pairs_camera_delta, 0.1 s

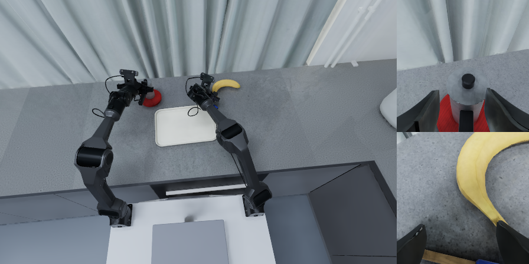R 51 -204 1124, 27 -15 95, 88 43 -18, 67. L -273 -231 1000, 11 -47 88, 99 11 -7, 44. Camera 917, -1 -50 -87

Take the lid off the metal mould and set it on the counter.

R: position x=+14 y=-22 z=-45 rotation rx=+3.9 ry=+1.7 rz=+1.5 grip=-1 | L: position x=+1 y=-6 z=-20 rotation rx=+2.1 ry=+0.3 rz=-0.2 grip=-1
